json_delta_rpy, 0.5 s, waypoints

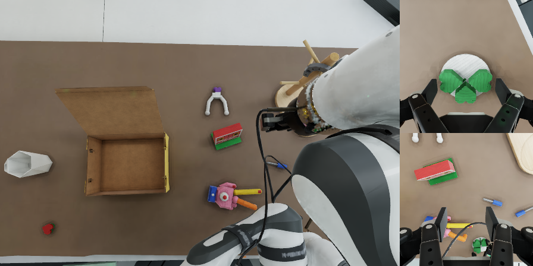R 553 -201 272, 0 1 -100, 4 -100 -1, 50. L 257 -272 15, 0 2 -100, -82 57 2, 87. Camera 462 0 751, 15 -2 -99, 1 -100 2

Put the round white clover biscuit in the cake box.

{"right": {"position": {"x": -0.2, "y": -0.1, "z": 0.2}, "rotation": {"roll": 0.0, "pitch": 0.0, "yaw": 0.1}}, "left": {"position": {"x": -1.6, "y": -2.4, "z": -9.4}, "rotation": {"roll": -1.0, "pitch": 0.0, "yaw": -0.3}, "grip": 1.00}}
